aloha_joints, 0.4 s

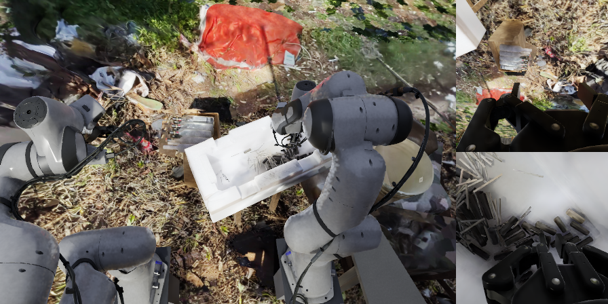R joints -3 14 -2 -138 -6 151 114, 492 -348 25, -2 -6 -100, 91 -42 1, 22. L joints 2 -62 8 -161 3 127 7, 350 353 350, 45 -2 -89, 4 100 0, 89. Camera -197 -28 1084, 53 -1 -85, -7 -100 -2
[0.040, -1.076, 0.135, -2.816, 0.055, 2.209, 0.123, 1.00, -0.046, 0.249, -0.028, -2.407, -0.100, 2.640, 1.994, 0.25]

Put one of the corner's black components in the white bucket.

[0.040, -1.076, 0.135, -2.816, 0.055, 2.209, 0.123, 1.00, -0.049, 0.244, -0.029, -2.427, -0.099, 2.665, 1.991, 0.24]
